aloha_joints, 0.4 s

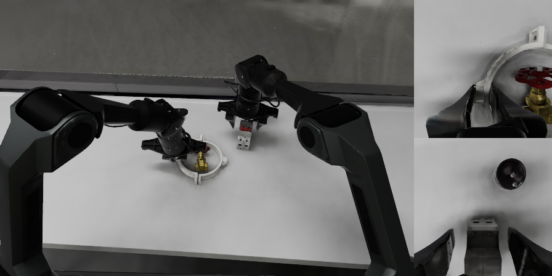R joints 26 138 -118 -7 65 38, 467 -86 43, 18 -2 -98, -15 -99 0, 61. L joints -35 119 -70 14 32 -43, 365 101 21, 28 -1 -96, -3 -100 0, 18. Camera -141 -13 696, 64 4 -76, 5 -100 -1
[-0.615, 2.073, -1.215, 0.247, 0.551, -0.752, 0.19, 0.461, 2.410, -2.061, -0.123, 1.142, 0.662, 0.64]

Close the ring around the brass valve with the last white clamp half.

[-0.624, 2.076, -1.215, 0.251, 0.547, -0.762, 0.00, 0.461, 2.410, -2.061, -0.123, 1.143, 0.662, 0.60]
